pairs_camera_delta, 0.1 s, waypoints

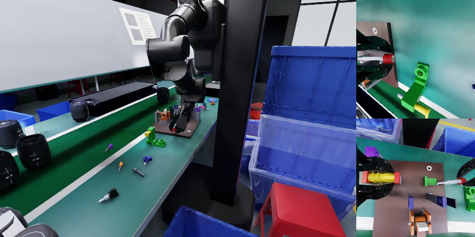R 62 -69 1269, 6 99 10, -94 2 35, 24. L -21 63 1050, -33 58 74, -91 -40 -10, 26. Camera 533, 0 -92 -38

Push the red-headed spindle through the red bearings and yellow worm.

R: position x=+0 y=+0 z=+0 rotation rx=-0.5 ry=+0.0 rz=+0.0 grip=-24 | L: position x=+3 y=+17 z=-33 rotation rx=-8.3 ry=-6.5 rz=-12.8 grip=-25
